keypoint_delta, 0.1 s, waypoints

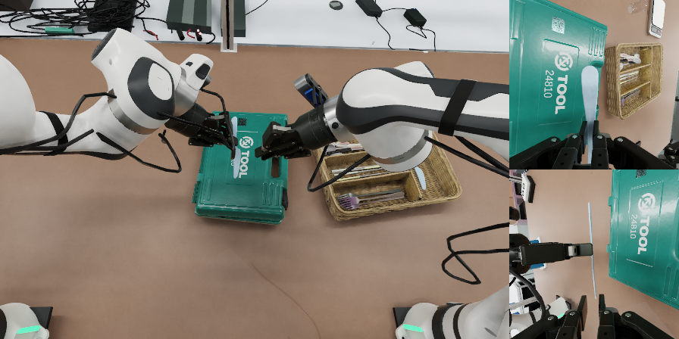R 55 613 353, -70 71 -2, 71 70 2, 19. L -17 664 411, 70 72 2, 72 -70 6, 12. Camera 903, 5 89 45, 100 -6 0

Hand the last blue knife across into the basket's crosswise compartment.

R500500500496496501502503501 L504500501493506501510490502
